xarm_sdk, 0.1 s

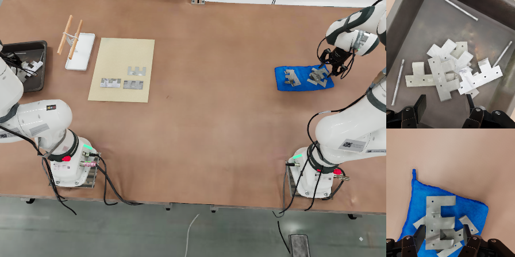R 475 -663 48, -6 6 -100, -86 -51 2, 62. L 377 887 70, 16 1 -99, 60 -79 9, 63. Camera -285 1 1067, 37 0 -93, 4 -100 2
right.set_servo_cartesian([475.2, -663.2, 48.0, 179.0, 4.8, -59.6])
right.set_gripper_position(595)
left.set_servo_cartesian([376.7, 887.1, 70.0, 174.9, -7.8, 38.0])
left.set_gripper_position(605)

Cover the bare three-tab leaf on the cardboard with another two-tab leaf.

right.set_servo_cartesian([482.4, -659.3, 30.9, 179.7, 5.7, -60.2])
right.set_gripper_position(599)
left.set_servo_cartesian([375.2, 879.8, 57.2, 171.7, -8.1, 52.8])
left.set_gripper_position(599)
